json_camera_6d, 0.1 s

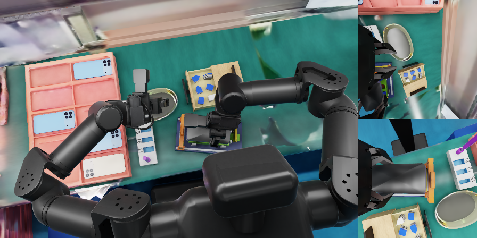R 136 56 1097, -5 28 96, 8 -95 28, 79. L -68 -66 1058, 33 -19 92, 94 2 -33, 39. Camera 1175, 0 -26 -97
{"right": {"position": [0.136, 0.056, 1.097], "rotation": [-0.995, -0.093, -0.020, 0.083, -0.955, 0.285], "gripper": 0.079}, "left": {"position": [-0.068, -0.066, 1.058], "rotation": [-0.042, -0.982, -0.186, 0.943, 0.023, -0.333], "gripper": 0.039}}

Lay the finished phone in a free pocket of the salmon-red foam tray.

{"right": {"position": [0.108, 0.044, 1.053], "rotation": [-0.970, -0.159, -0.182, 0.088, -0.934, 0.347], "gripper": 0.066}, "left": {"position": [-0.088, -0.041, 1.029], "rotation": [0.028, -0.960, -0.278, 0.844, 0.172, -0.507], "gripper": 0.065}}
